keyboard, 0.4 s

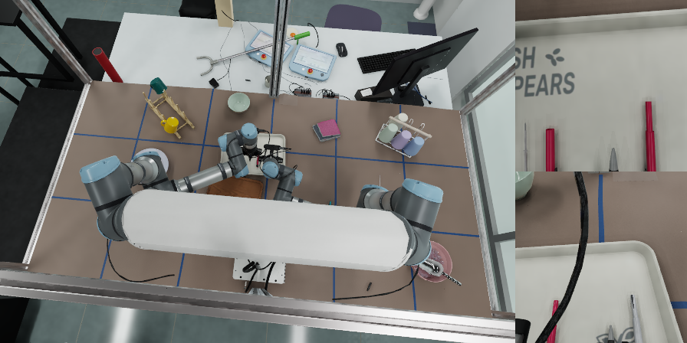R 83 1569 667, 6 82 57, 99 0 -10, 19. L -33 1595 684, 0 100 0, 100 0 -9, 9. Camera 1650, 0 94 35, 100 -1 0

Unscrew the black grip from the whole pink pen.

R> d9 r2 s2 L> d4 f8 x9
